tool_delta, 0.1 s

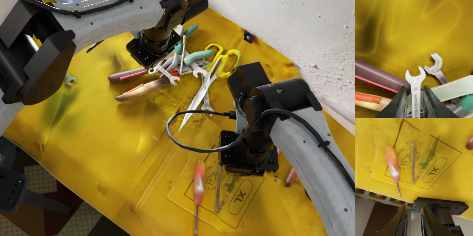R 216 717 106, -3 97 -26, 100 0 -10, 20. L 55 807 366, -1 100 -1, 71 2 71, 22. Camera 845, 14 95 27, 99 -14 0

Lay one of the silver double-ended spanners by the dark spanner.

R501500501500500500501 L500501498500500500497
